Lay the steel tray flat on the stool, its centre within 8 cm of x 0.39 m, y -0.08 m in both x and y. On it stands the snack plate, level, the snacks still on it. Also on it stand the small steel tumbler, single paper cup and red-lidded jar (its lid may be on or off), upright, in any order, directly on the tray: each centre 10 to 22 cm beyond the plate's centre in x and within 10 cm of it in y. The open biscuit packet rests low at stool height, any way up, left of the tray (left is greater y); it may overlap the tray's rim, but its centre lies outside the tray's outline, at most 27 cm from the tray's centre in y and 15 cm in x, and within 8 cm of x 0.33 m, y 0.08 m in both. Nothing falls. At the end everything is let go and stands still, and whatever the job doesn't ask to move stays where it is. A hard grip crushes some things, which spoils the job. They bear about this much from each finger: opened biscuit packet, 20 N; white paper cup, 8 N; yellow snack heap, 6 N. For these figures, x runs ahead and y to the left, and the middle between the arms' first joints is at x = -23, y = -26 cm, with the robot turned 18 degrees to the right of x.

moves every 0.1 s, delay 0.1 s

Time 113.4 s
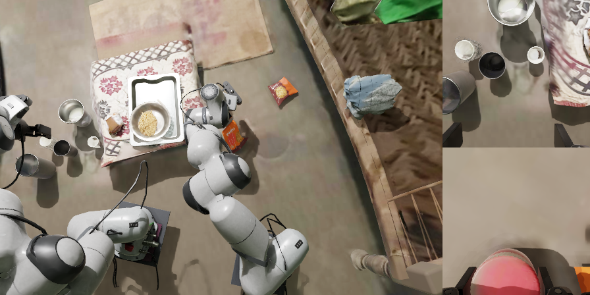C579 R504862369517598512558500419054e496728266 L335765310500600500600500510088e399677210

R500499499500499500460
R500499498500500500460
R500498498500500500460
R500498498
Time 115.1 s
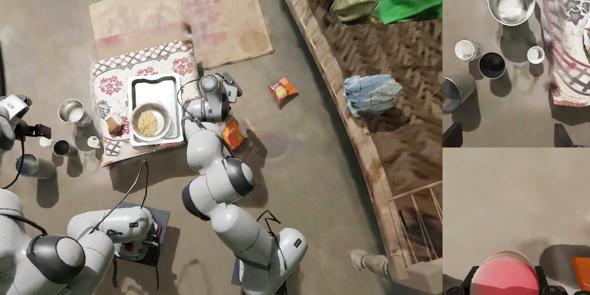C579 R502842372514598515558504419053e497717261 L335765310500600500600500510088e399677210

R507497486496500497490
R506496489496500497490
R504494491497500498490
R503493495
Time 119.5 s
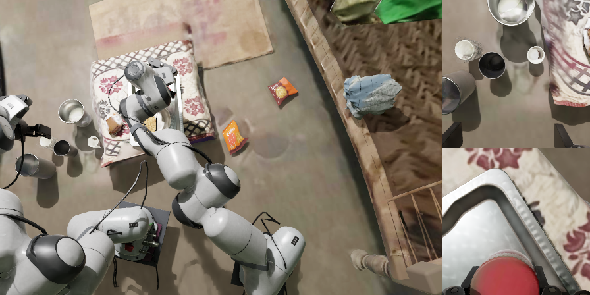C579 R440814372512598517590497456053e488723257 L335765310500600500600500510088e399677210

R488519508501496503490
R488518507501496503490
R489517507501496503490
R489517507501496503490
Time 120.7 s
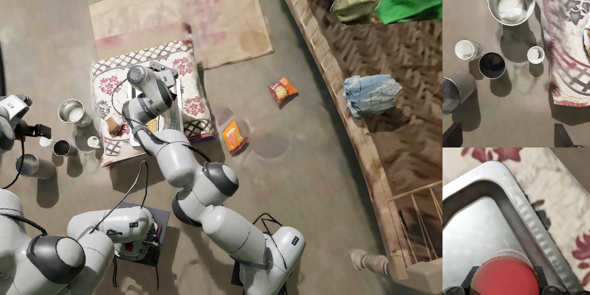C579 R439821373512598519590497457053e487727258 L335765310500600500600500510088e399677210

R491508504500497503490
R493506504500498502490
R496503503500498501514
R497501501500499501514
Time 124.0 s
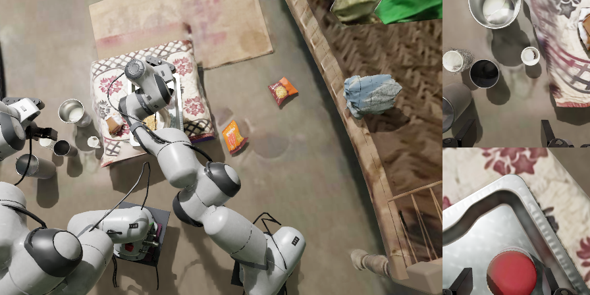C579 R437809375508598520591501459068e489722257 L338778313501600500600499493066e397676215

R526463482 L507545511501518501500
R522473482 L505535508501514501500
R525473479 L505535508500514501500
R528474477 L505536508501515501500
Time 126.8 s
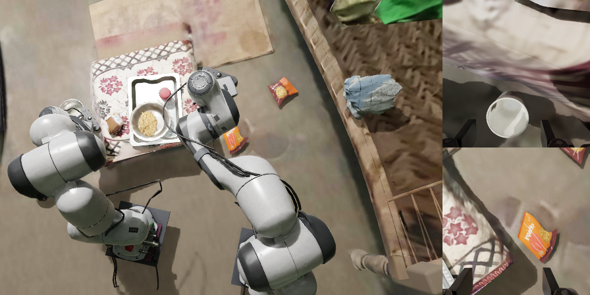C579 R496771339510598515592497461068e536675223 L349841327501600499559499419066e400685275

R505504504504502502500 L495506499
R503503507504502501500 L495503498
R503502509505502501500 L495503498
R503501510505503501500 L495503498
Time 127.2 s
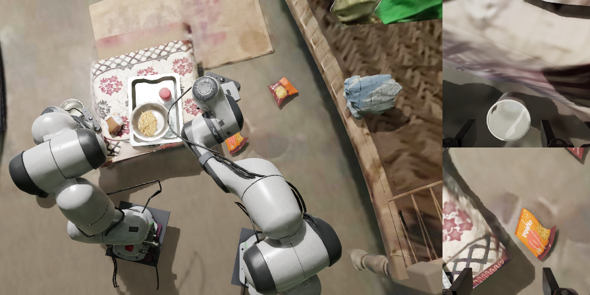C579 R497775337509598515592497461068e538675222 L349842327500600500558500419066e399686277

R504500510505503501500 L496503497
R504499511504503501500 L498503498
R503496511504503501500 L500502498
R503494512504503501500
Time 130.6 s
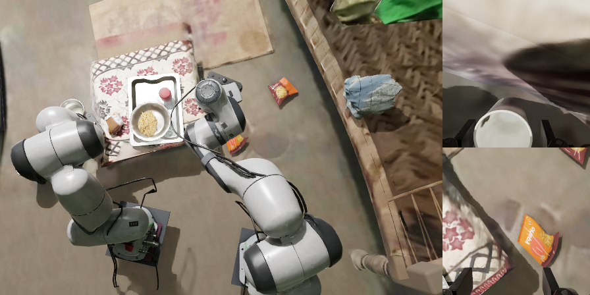C579 R498775340509598519591500459068e538675222 L348854326500600501559501419066e394693285

L499503501
hold
hold
L501499500500500499491
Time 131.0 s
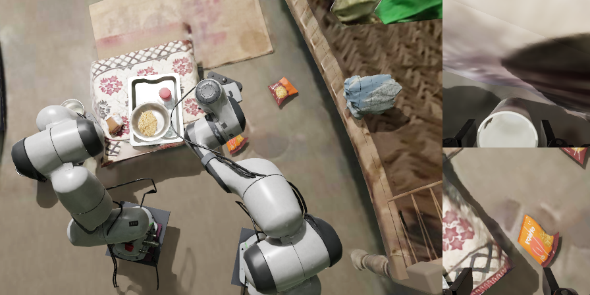C579 R498775340509598519591500459068e538675222 L347856326500600500558501419066e394694286

L501498500500500499491
L501498500500500499494
L502498499
L502498499
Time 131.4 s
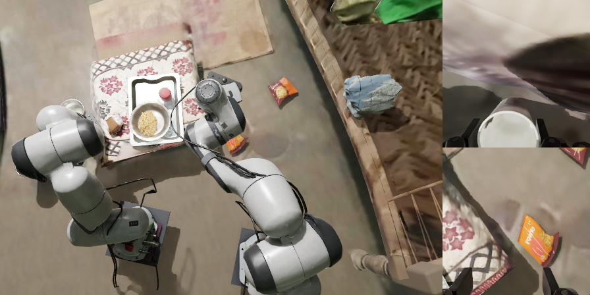C579 R498775340509598519591500459068e538675222 L347855327500600501558501419057e394694286

L502498499
L502498499
L501498500
L501498500
L500498500
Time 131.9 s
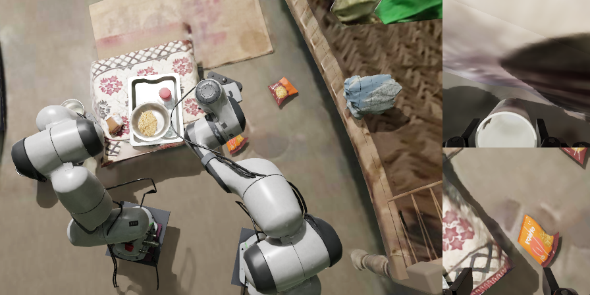C579 R498775340509598519591500459068e538675222 L347855326501600500559500419057e394694286

L500498500
hold
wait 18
L500500500500500501495
L500500500500500501495
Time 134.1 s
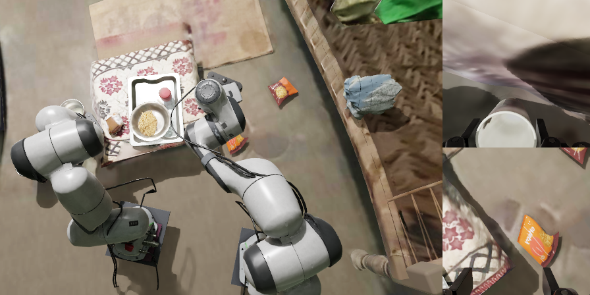C579 R498775340509598519591500459068e538675222 L347855326501600500559500419056e394694286

hold
hold
hold
hold
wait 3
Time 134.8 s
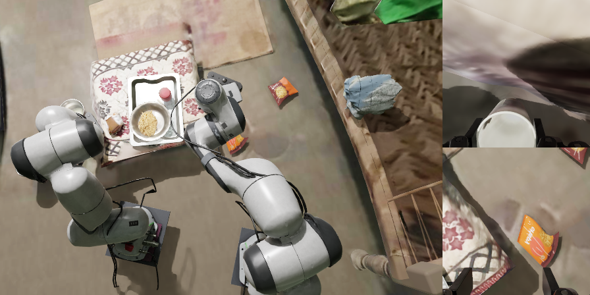C579 R498775340509598519591500459068e538675222 L347855326501600501559500419052e394694286

hold
hold
hold
hold
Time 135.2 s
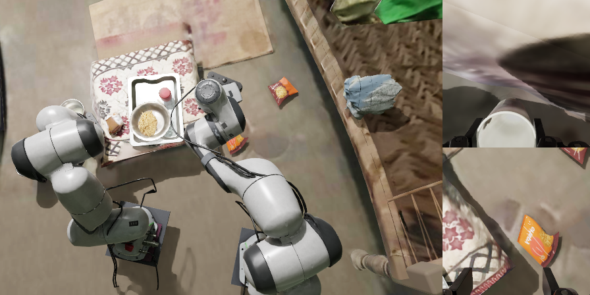C579 R498775340509598519591500459068e538675222 L347855326500600501558500419052e394694286

hold
L499497500
L500495500
L500495500
L501496500
L501497500
L501499499
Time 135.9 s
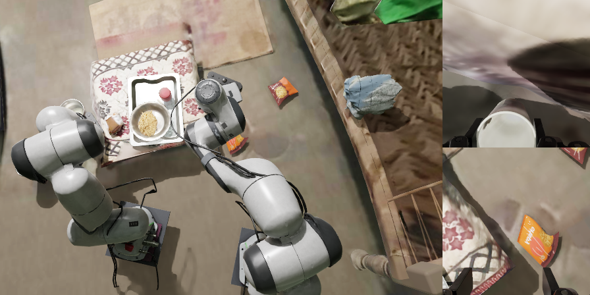C579 R498775340509598519591500459068e538675222 L347854327499600501558501418052e394693285

hold
hold
hold
hold
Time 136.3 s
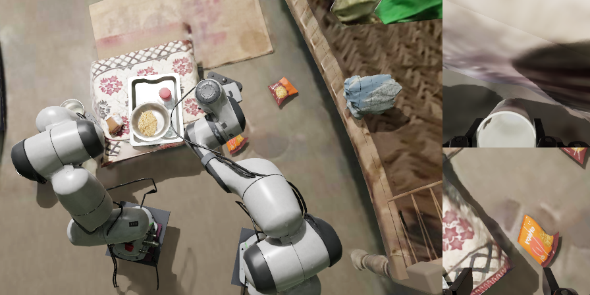C579 R498775340509598519591500459068e538675222 L347854326499600501559501419052e395693285

hold
hold
hold
hold
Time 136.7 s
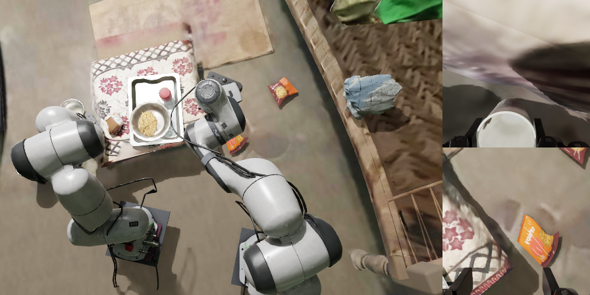C579 R498775340509598519591500459068e538675222 L347854326500600500559500419052e395693285

hold
L500484501
L500469501
L503448503
L507432503
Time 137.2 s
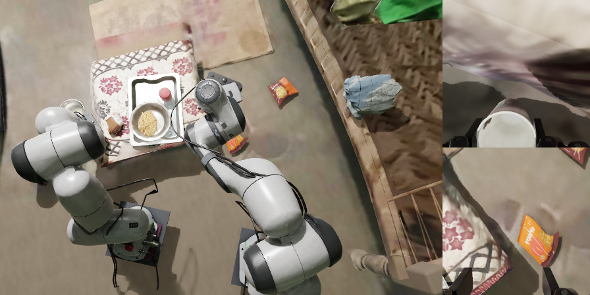C579 R498775340509598519591500459068e538675222 L346848327499600499558500419052e397689280

L514422505
L521418507502500498500
L529420511503499497500
L533422516503499497500
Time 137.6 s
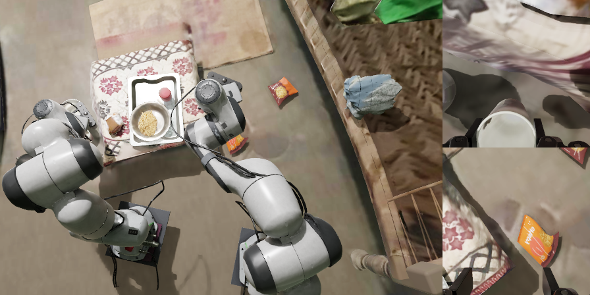C579 R498775340509598519591500459068e538675222 L348826329498600498558499418052e399680262

L540428523503499498500
L544433528503500498500
L543446532
L540458533
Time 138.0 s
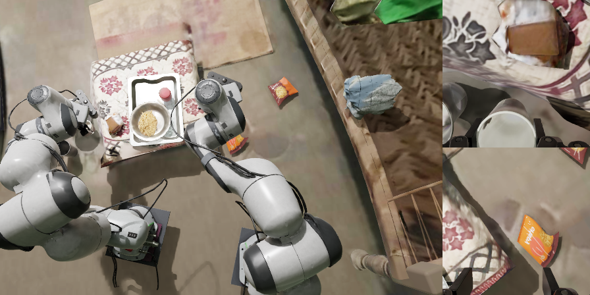C579 R498775340509598519591500459068e538675222 L361806335501600500558499419052e397675244

L537468533
L526479527
L526484528
L529487530
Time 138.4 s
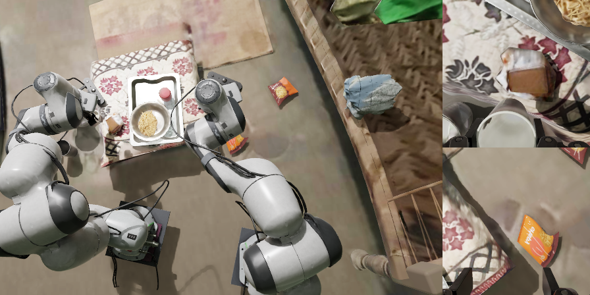C579 R498775340509598519591500459068e538675222 L371799342501600501558500419052e397674240

L534487534
L529490531
L531493534
L533496536
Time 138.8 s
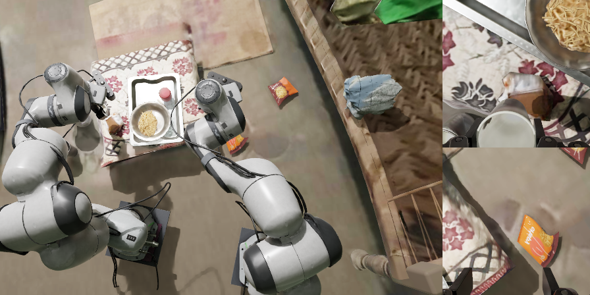C579 R498775340509598519591500459068e538675222 L379795347500600501558501418052e399674242

L538496539
L533498535
L535500536
L537501538
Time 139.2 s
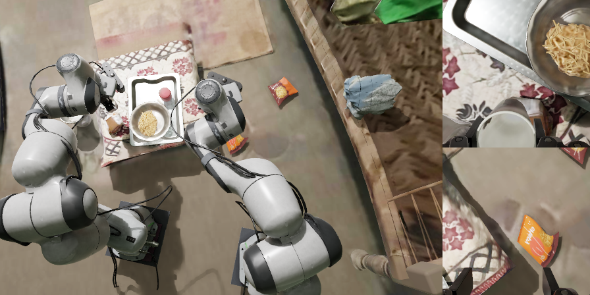C579 R498775340509598519591500459068e538675222 L388793354500600501558501418052e402674247

L541502540
L535503535
L536507536
L537512537
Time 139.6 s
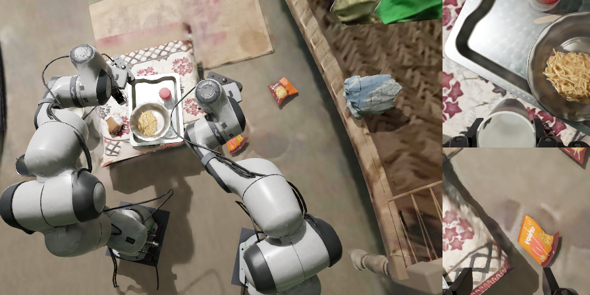C579 R498775340509598519591500459068e538675222 L398793361499600501558501418052e406675253

L534512535
L530521531
L525529527
L517535522
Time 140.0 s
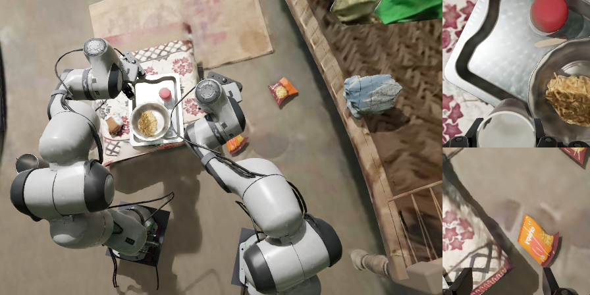C579 R498775340509598519591500459068e538675222 L405797367499600500558500418052e410677259

L512538519
L509539518
L508538516
L507535515
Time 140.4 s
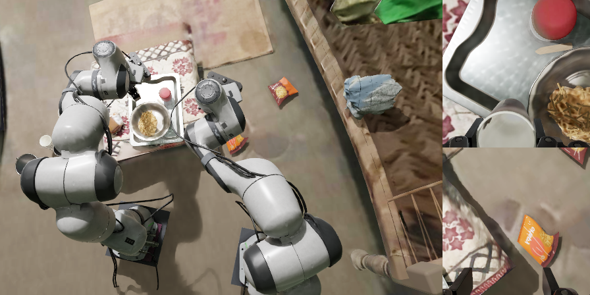C579 R498775340509598519591500459068e538675222 L406806368498600499559500419052e413680265

L507534513502501498500
L506530512502502498500
L506526511502502497500
L505520511503502497500
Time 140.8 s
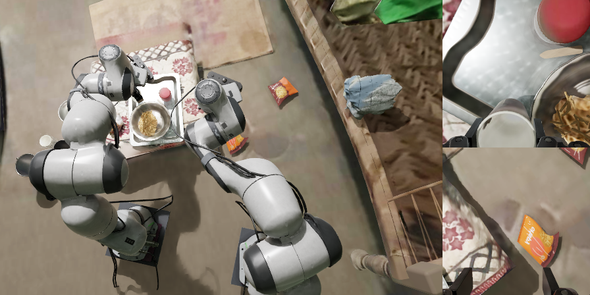C579 R498775340509598519591500459068e538675222 L407813369498600498560500420052e415682270

L505514511503502497500
L505510510503502497500
L505508510502503497500
L505508509502503497500
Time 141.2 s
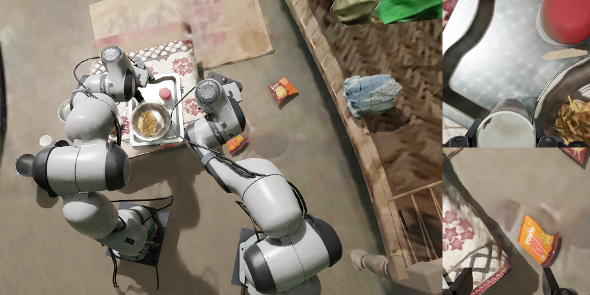C579 R498775340509598519591500459068e538675222 L407814369497600498560500420052e416683271

L505508509502503497500
L504507508502502497500
L502506507
L501503505501501499512
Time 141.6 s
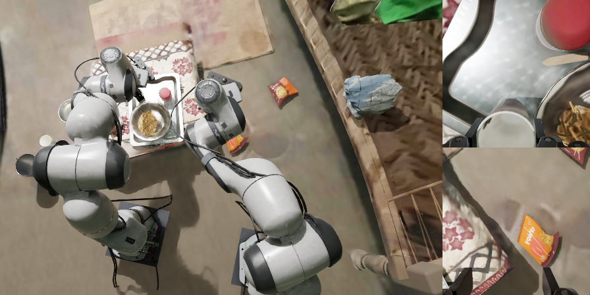C579 R498775340509598519591500459068e538675222 L408816371500600500559500419052e416683272

L500501503500501500512
L501498503500500500509
L501498502
hold
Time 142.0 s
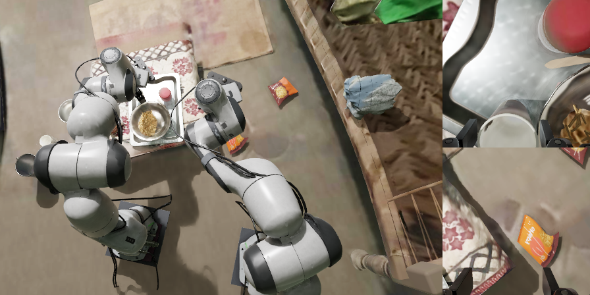C579 R498775340509598519591500459068e538675222 L408817372500600501558500419064e416684273

hold
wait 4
L500489498
L500479498
L500465499
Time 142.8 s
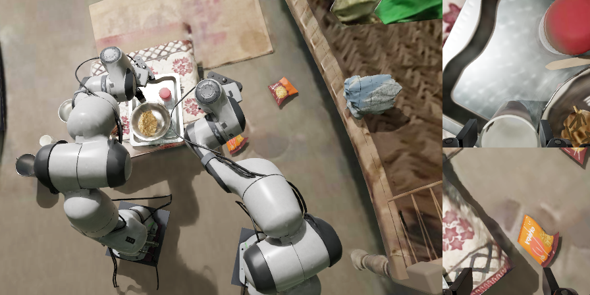C579 R498775340509598519591500459068e538675222 L408816372501600500558500419064e415683272

L499453498
L491448492
L483447486
L470446478
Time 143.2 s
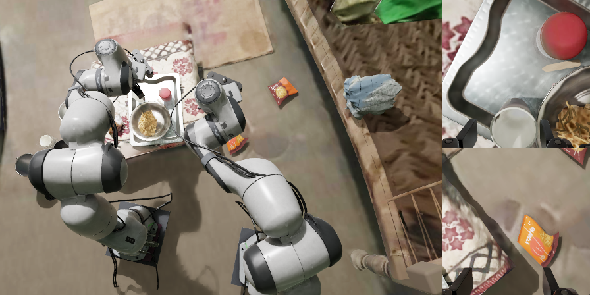C579 R498775340509598519591500459068e538675222 L408804373503600500557499418064e413681267

L461445472
L455445467
L452445463
L453447460500500502524
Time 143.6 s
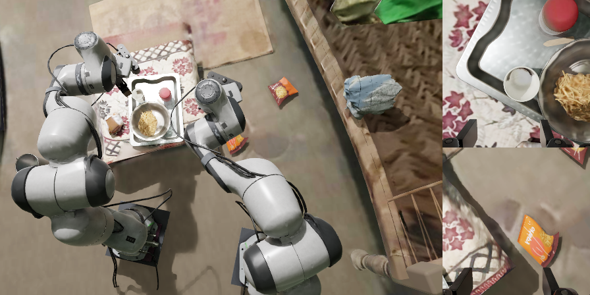C579 R498775340509598519591500459068e538675222 L396788368502600500559499419064e407677257

L454449459501501502524
L459455462501502502521
L463460464501502501512
L476475473
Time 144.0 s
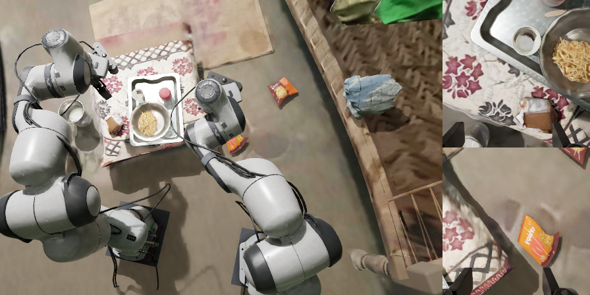C579 R498775340509598519591500459068e538675222 L383773359502600500560499420088e402674245

L486488481
L494499487500502502500
L497504491499502503500
L497505492499502503500
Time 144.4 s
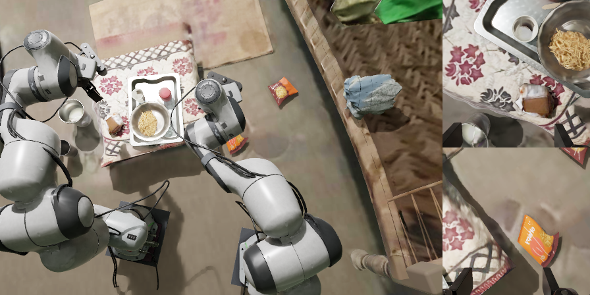C579 R498775340509598519591500459068e538675222 L380769356502600501560499420088e399674240

L499503494500502502500
L500500497
L501498499
L501497500
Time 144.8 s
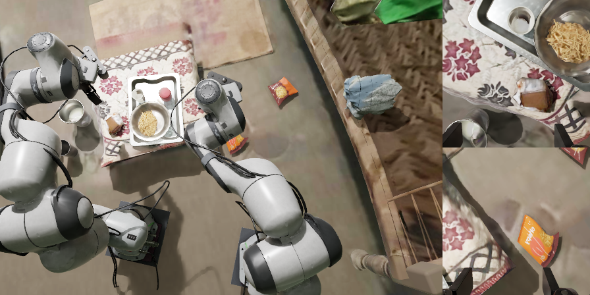C579 R498775340509598519591500459068e538675222 L380770354500600500558499419088e399674239

L500498501
hold
L499501502
L499502502
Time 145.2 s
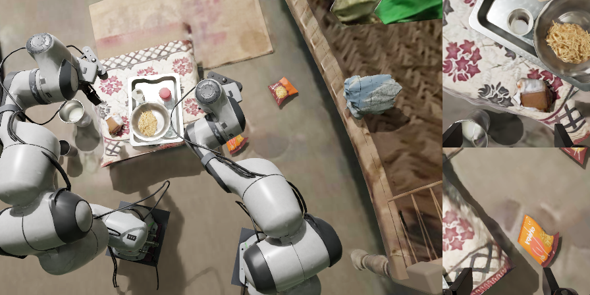C579 R498775340509598519591500459068e538675222 L380770354501600501558500418088e399674238

L500502502
L500501502
hold
hold
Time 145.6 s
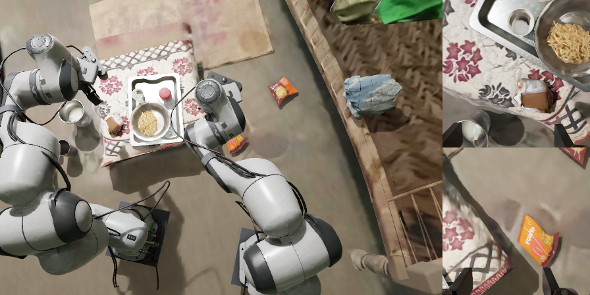C579 R498775340509598519591500459068e538675222 L380770354501600501558500418088e399674239

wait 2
L498501501e502500504
L492504501499501502500e503500505
L484509501499504503500e504500508
L473515500499507505500e506500511
L462521498498511505500e507500514
L454528494497514506500e508501517
L447534491496517506500e506502520
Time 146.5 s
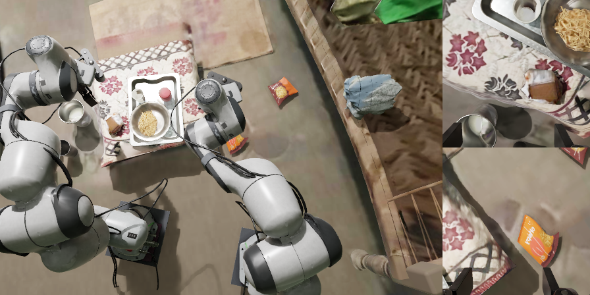C579 R498775340509598519591500459068e538675222 L371774354496600500552502415088e400674241

L442539487495519506500e504503523
L439545483494521505500e500504525
L438549478493523503500e495505527
L438553473493525502500e489507527
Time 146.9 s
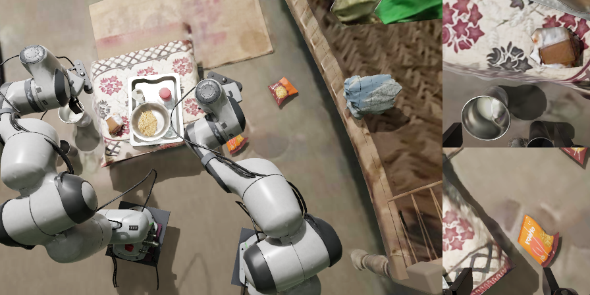C579 R498775340509598519591500459068e538675222 L354786350490599497536501407088e400675248

L439556469493526500500e484508527
L442558465493527498500e478509525
L446558462493527497500e471510521
L451558460494528495500e465511516
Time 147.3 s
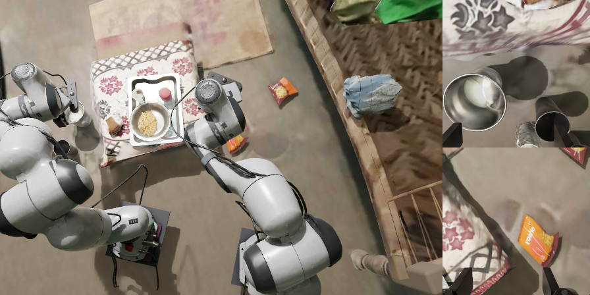C579 R498775340509598519591500459068e538675222 L336802340488599493514495401088e395677254

L456557459496528494500e460512511
L462556458498528492500e458512505
L468552460500526491500e458513500
L476545466502524492500e460512496
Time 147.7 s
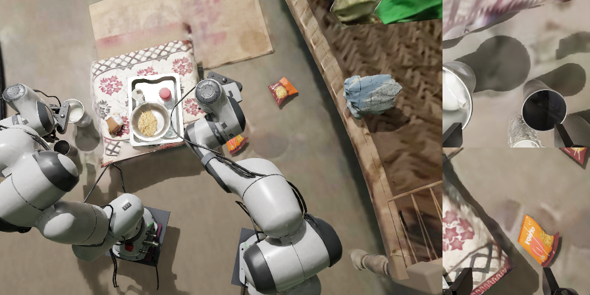C579 R498775340509598519591500459068e538675222 L323819328492599492488491401088e385680257

L482538472503522493500e463511492
L487531477504520494500e467510489
L490525481505518494500e471509487
L492519485505515495500e476508487
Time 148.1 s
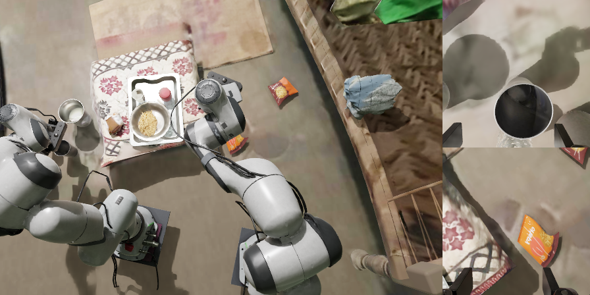C579 R498775340509598519591500459068e538675222 L318829319497600496469495405088e376683255

L494514489504512496500e481506488
L496509494503509498500e486504491
L498505498502506498500e492503494
L500502500502504499500
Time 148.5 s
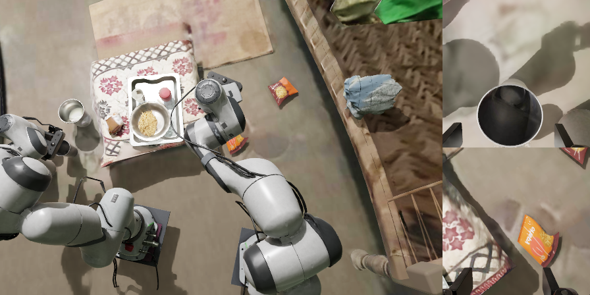C579 R498775340509598519591500459068e538675222 L317833317500600499462499408088e371684253

L500500500501503499500
L500499500501503499500
hold
hold
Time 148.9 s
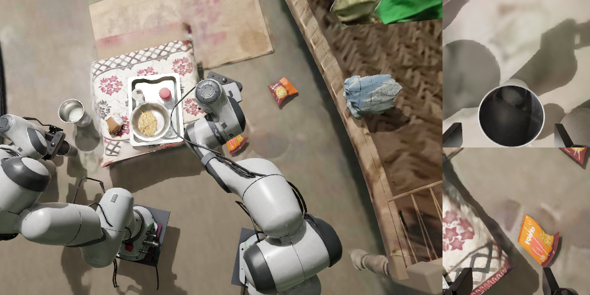C579 R498775340509598519591500459068e538675222 L317833317500600500460500409088e370685253

L499500498
hold
hold
L502501500
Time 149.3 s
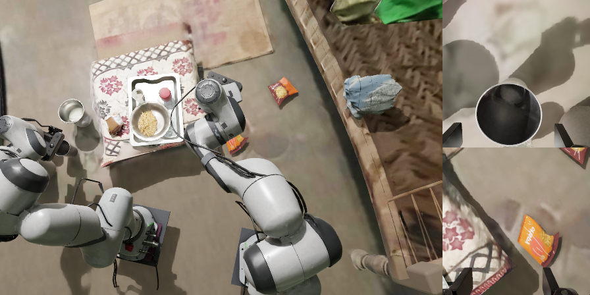C579 R498775340509598519591500459068e538675222 L316833316500600500458500409088e370685252

L502500501
hold
hold
hold
hold
